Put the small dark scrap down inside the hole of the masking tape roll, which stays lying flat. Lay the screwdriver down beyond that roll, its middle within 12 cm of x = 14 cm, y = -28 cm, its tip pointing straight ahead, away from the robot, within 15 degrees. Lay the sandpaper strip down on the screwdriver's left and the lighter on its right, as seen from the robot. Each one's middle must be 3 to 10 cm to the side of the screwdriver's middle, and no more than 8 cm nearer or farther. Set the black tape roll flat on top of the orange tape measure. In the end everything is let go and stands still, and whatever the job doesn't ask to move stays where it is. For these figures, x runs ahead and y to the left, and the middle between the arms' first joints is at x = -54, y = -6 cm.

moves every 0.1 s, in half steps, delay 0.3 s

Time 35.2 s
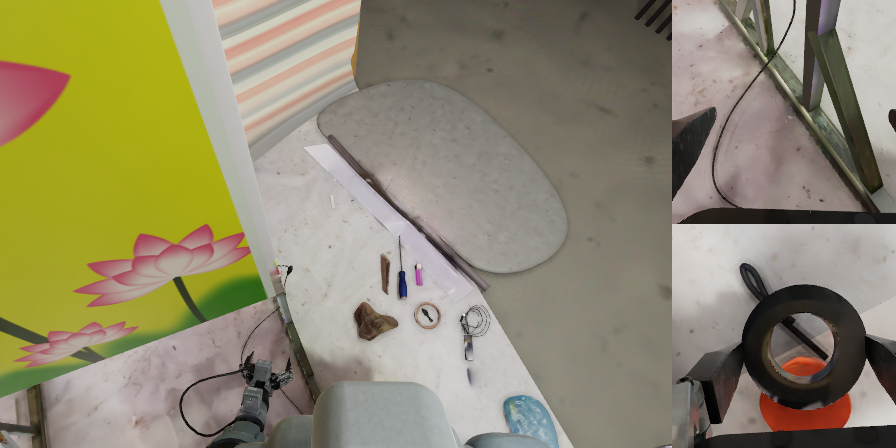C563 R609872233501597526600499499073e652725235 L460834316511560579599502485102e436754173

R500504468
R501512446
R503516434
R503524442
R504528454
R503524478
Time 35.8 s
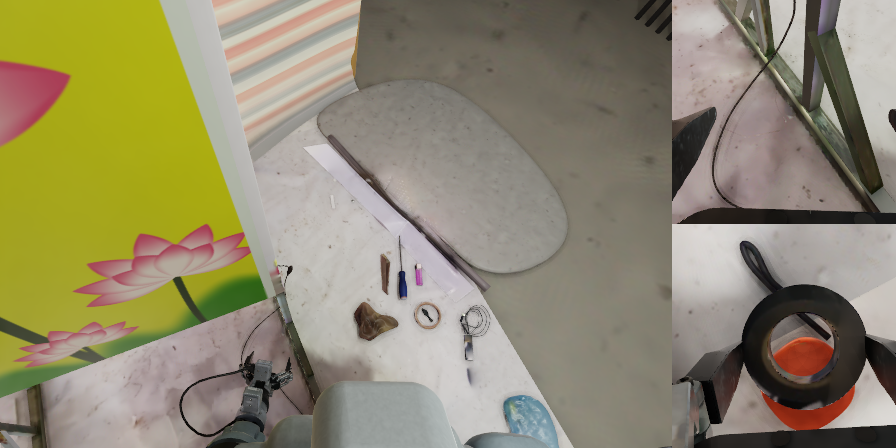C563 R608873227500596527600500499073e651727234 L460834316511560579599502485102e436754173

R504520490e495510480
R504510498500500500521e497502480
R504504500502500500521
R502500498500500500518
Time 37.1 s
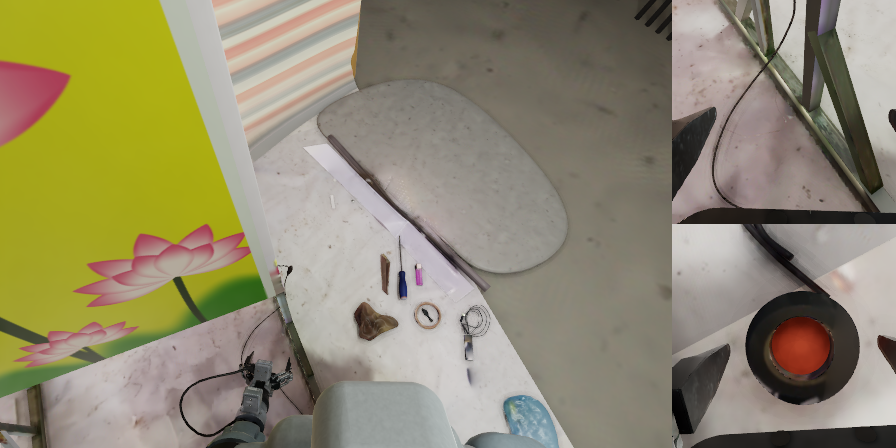C563 R609874220501596527600500499092e651728231 L460834316511560579599502485102e436754173

R495428522
R495450516
R498476506
R500492500
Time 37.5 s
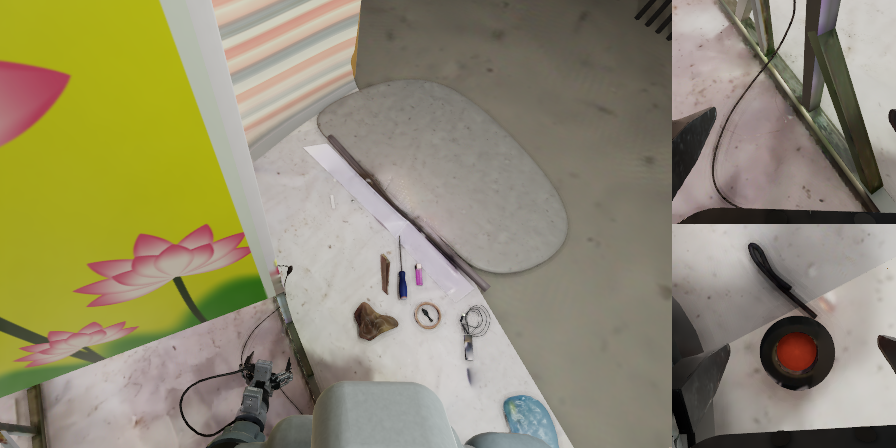C563 R609856224501596527600500499092e654714235 L460834316511560579599502485102e436754173

hold
hold
hold
hold
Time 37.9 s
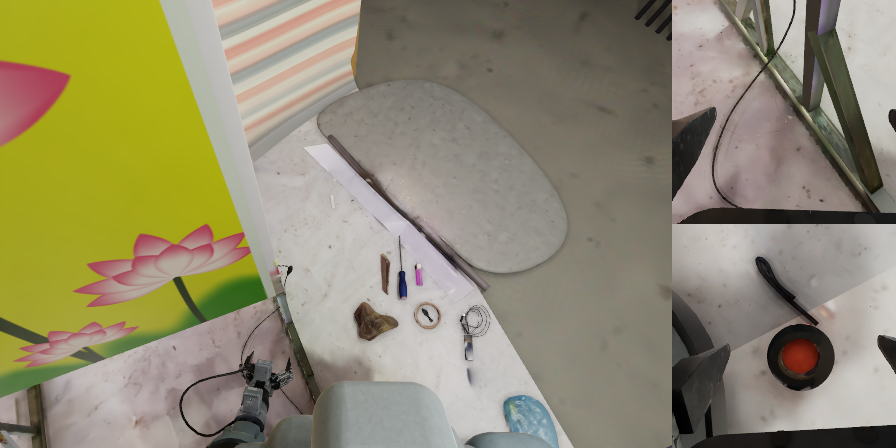C563 R608852226500596527600500499092e654709237 L460834316511560579599502485102e436754173

hold
hold
hold
hold
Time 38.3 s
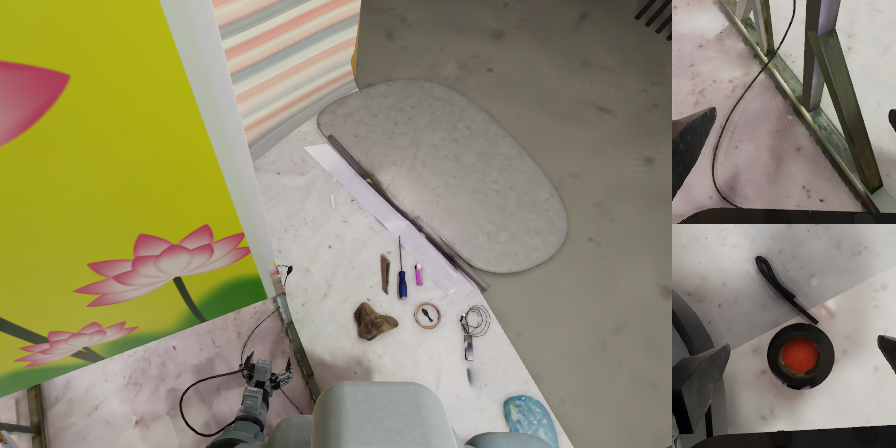C563 R608852226500596526600500499092e654709237 L460834316511560579599502485102e436754173

hold
hold
hold
hold
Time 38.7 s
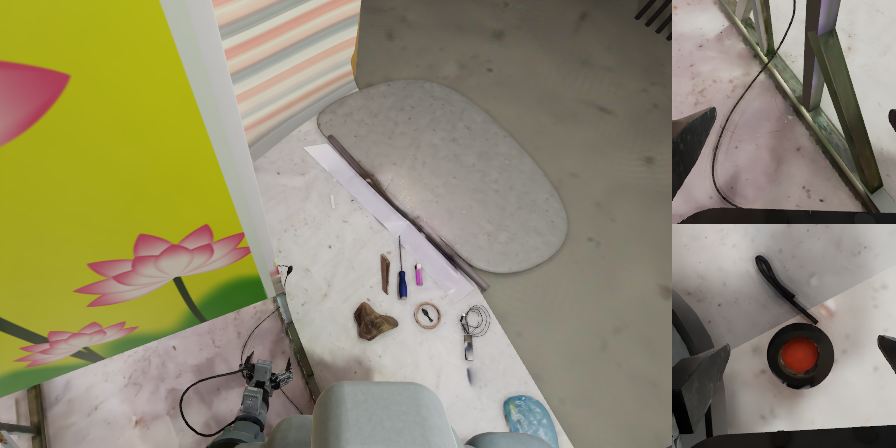C563 R608852226500596526600500499092e654709237 L460834316511560579599502485102e436754173

hold
hold
hold
hold
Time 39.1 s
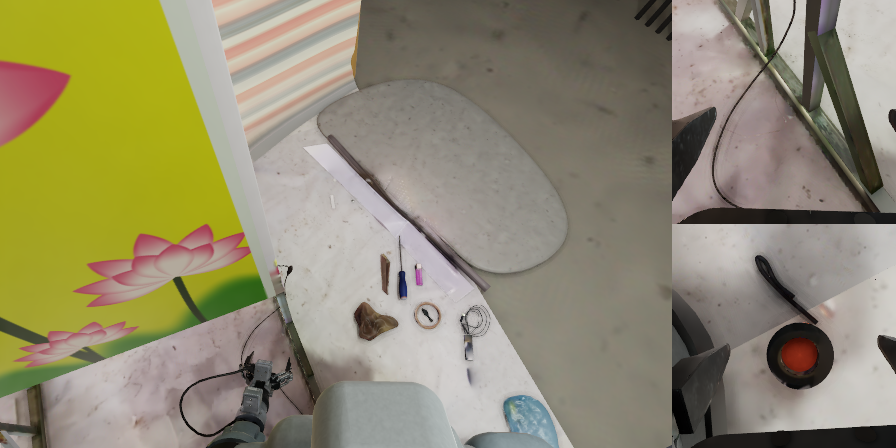C563 R608852226500596526600500499092e654709237 L460834316511560579599502485102e436754173

done
